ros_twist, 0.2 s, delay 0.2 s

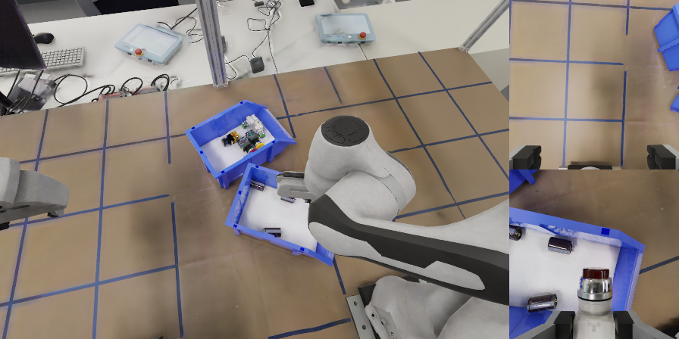R 295 -186 214, -10 -6 -99, -33 -94 9, 27. L 328 373 387, 0 -2 -100, 3 -100 2, 78. Camera 152 9 799, 40 -9 -91, -21 -98 0

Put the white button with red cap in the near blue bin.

right_twist: {linear: {x: -0.140, y: -0.014, z: -0.065}, angular: {x: -0.06, y: 0.04, z: -0.27}}
right_gripper: {position: 0.000}
left_twist: {linear: {x: 0.000, y: 0.000, z: 0.000}, angular: {x: 0.00, y: 0.00, z: 0.00}}
left_gripper: {position: 0.078}
